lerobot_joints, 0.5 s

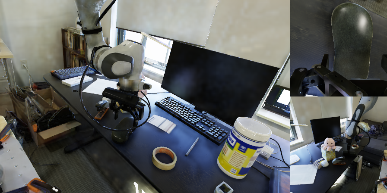R joints -1 22 -5 -140 7 161 -30, 478 -58 59, 0 0 -100, -33 95 0, 88. Camera 56 -452 466, 73 54 -42, 64 -75 16
{"j1.pos": -0.9, "j2.pos": 21.7, "j3.pos": -4.8, "j4.pos": -139.6, "j5.pos": 6.8, "j6.pos": 161.4, "j7.pos": -29.7, "grip.pos": 100}

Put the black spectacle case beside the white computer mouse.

{"j1.pos": -2.6, "j2.pos": 29.6, "j3.pos": -2.9, "j4.pos": -136.8, "j5.pos": 7.8, "j6.pos": 166.4, "j7.pos": -30.2, "grip.pos": 100}
